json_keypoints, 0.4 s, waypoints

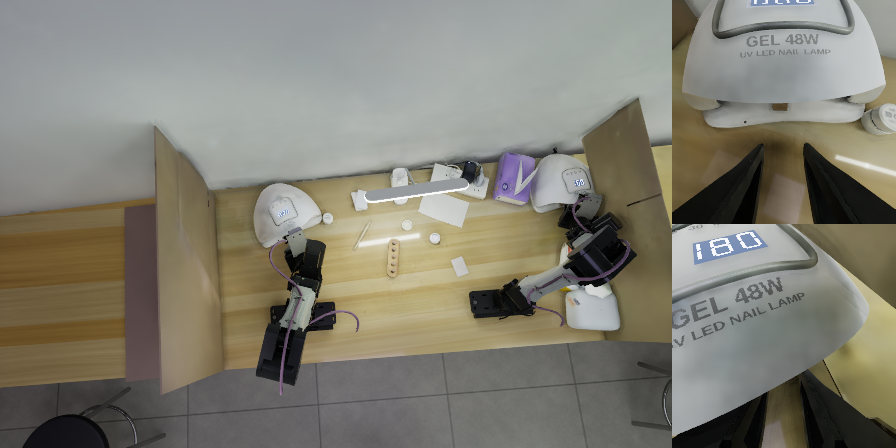R 284 -591 24, 74 -24 -62, -32 -95 -1, 30. L 224 317 36, 68 25 -69, 35 -94 0, 39. Camera -39 212 1423, 22 -2 -97, -7 -100 0
{"right": {"points": [195.4, -562.2, 99.2, 292.3, -568.0, 24.4, 276.5, -614.9, 24.0]}, "left": {"points": [143.1, 286.3, 118.9, 234.5, 289.0, 35.7, 214.0, 344.4, 35.9]}}

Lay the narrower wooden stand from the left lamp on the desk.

{"right": {"points": [190.7, -556.2, 109.5, 284.8, -564.0, 31.4, 267.6, -609.6, 30.5]}, "left": {"points": [164.1, 287.8, 118.7, 265.5, 293.9, 48.7, 244.4, 347.6, 46.6]}}
